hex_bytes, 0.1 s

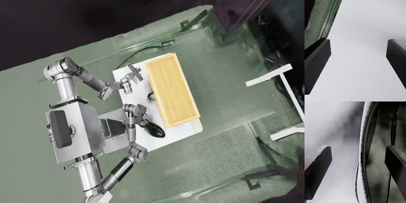R -54 1297 84, 40 90 -17, -40 0 -92, 48. L -108 1195 456, 22 83 51, 63 27 -73, 48. Camera 1358, 1 99 17, 100 -1 0

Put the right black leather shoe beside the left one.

7FD7F480B800800800672800800800800800800660
